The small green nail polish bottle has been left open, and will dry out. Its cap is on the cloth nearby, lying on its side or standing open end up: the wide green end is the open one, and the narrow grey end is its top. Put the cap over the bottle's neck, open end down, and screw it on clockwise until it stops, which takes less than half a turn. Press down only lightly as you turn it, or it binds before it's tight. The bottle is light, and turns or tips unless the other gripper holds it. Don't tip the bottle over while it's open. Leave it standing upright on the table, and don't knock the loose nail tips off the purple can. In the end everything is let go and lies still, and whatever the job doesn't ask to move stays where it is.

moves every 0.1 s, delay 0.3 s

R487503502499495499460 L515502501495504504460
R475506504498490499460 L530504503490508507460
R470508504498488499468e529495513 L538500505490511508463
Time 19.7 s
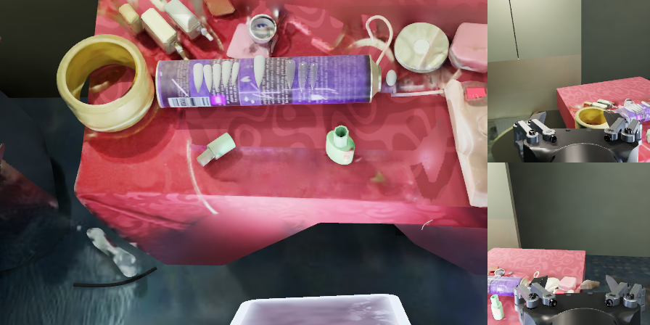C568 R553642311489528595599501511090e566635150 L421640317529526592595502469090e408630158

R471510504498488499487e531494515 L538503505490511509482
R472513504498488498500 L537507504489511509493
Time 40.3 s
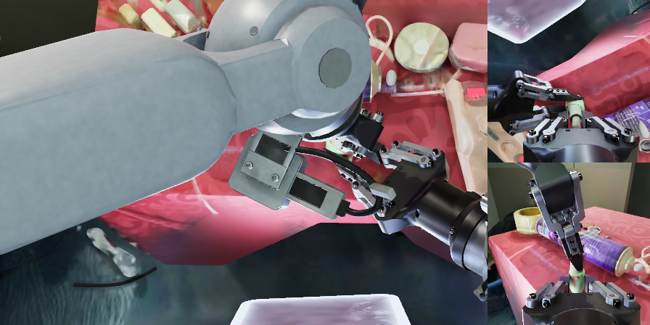C568 R503676324435541564570499572022e580632191 L506668322516596522415502552021e423560262

L499500501500518501490e511479502
L500501501500519500490e516475503
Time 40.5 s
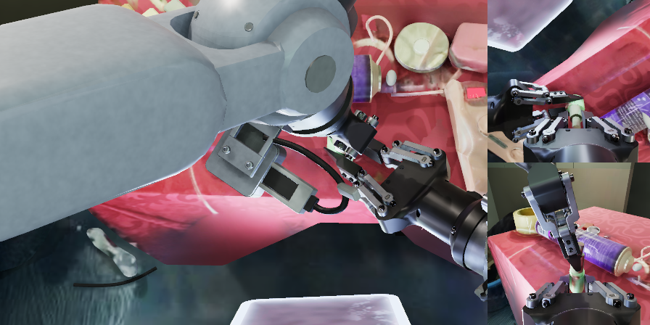C568 R503676324435541564570499572022e580632191 L506668322519596520423502564021e424556262

L499500502501519500490
L498501501501519500490
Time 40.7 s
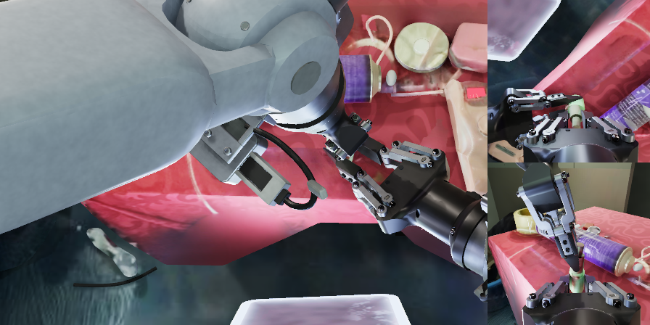C568 R503676324435541564570499572022e580632191 L506668322521596517433502574021e425553262

L499500501500519501490
L499500501500518501490e518488501
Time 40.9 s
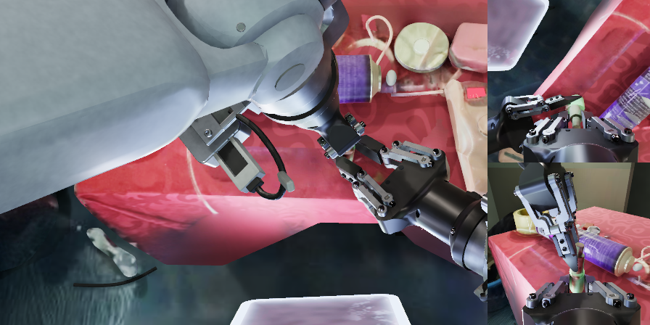C568 R503676324435541564570499572021e580632191 L506668322524596513444502583021e427548263

L499501501500518501490e517491501
L499501501500519501490
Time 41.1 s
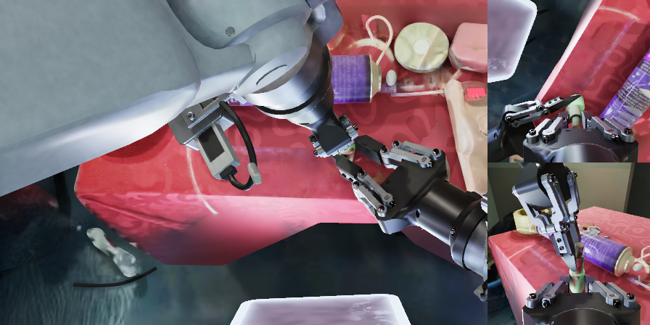C568 R503676324435541564570499572021e580632191 L506668322526596510457502590021e429546263

L500501501500519500490
L500502501501519500490
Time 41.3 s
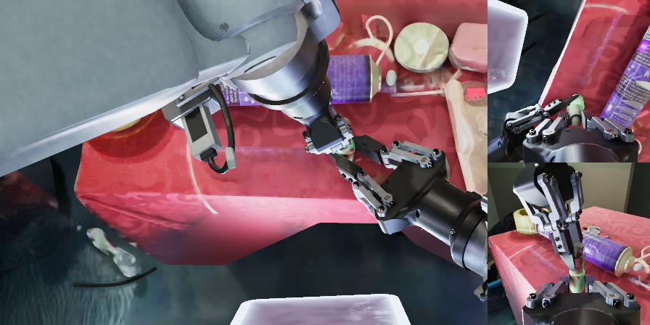C568 R503676324435541564570499572021e580632191 L506668322527596506469502595021e433545263

L500502501501518500490
L501503500500518500490e507513501
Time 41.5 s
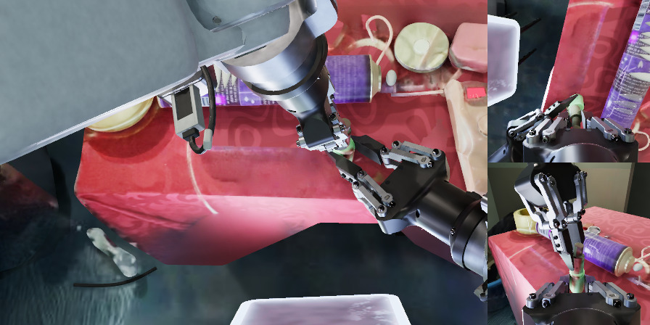C568 R503676324435541564570499572021e580632191 L506668322527596502483502599021e435544264

L501503500500519501490e506516501
L502503500500518500490
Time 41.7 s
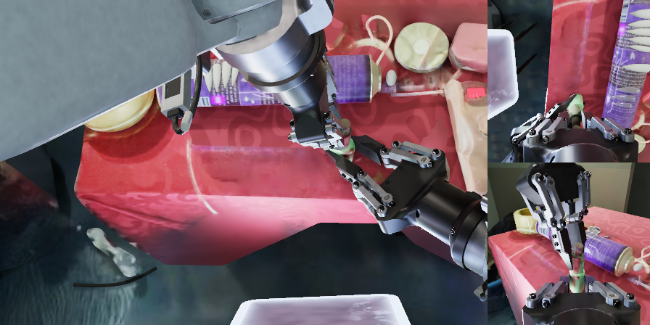C568 R503676324435541564570499572021e580632191 L506668322528596499497502600021e438544264

L502503500500518500490
L501503499500518500490
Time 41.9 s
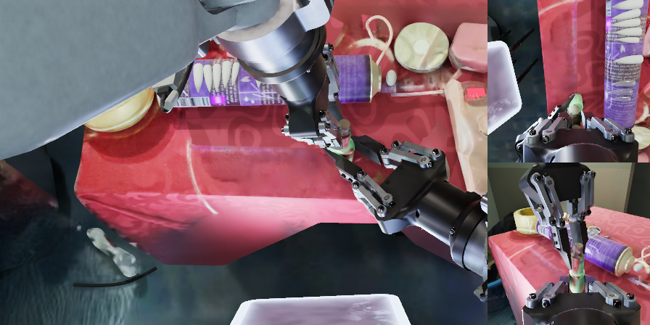C568 R503676324435541564570499572021e580632191 L506668322527596495512501599020e439546264

L501503499501518500490
L500500500500500500490
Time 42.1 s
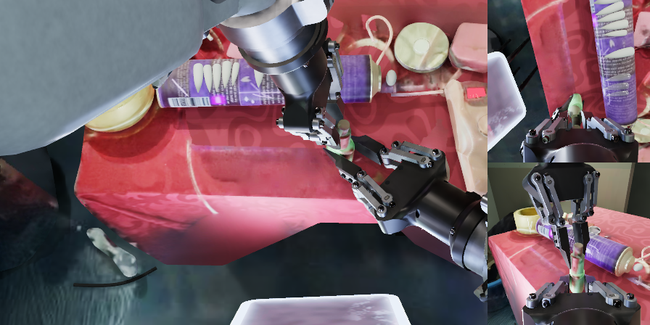C568 R503676324435541564570499572021e580632191 L506668322526596492525502597020e441549264

L500500500500500500490
L500499499500505499490
